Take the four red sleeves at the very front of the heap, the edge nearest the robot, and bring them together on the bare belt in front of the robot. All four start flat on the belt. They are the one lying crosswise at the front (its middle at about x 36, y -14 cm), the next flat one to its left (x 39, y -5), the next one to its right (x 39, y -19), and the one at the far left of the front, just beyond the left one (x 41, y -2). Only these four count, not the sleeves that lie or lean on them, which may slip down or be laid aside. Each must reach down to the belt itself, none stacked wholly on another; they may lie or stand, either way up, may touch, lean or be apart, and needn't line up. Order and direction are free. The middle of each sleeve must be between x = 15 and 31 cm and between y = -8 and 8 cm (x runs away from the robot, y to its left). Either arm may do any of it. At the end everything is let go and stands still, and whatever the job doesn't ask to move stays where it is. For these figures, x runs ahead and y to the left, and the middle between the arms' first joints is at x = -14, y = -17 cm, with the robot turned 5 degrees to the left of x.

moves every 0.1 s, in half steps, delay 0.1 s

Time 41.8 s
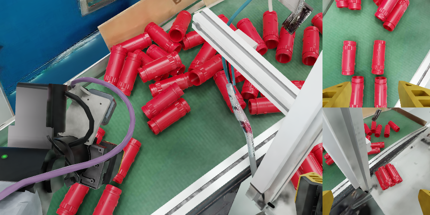C558 R557617298505555584600501493093 L475656323523582552594496465049

L468460437501472508500
L475468448502478506500
L484476466502484504500
L491482473499490503500
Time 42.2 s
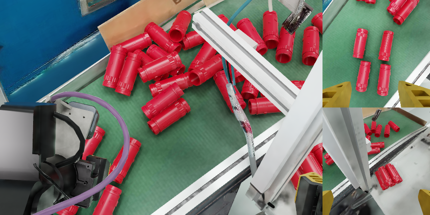C558 R557617298505555584600501493093 L471652317515582555597500474049

L495484478500492500500
L499482481500494500500
L500482483502494499500
L501480482
